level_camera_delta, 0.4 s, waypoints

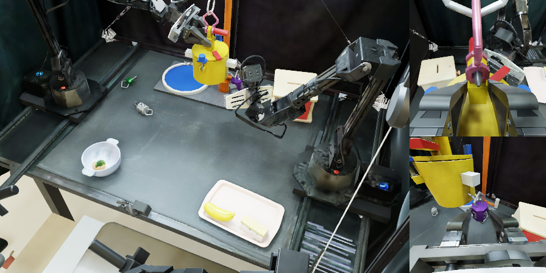R 102 758 926, -30 18 94, 95 0 31, 35. L 16 625 967, 85 36 -39, -42 1 -91, 24. Camera 948, 0 74 68, 100 0 0

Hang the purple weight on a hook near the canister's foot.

R492512504500500500465 L500500501500500500476
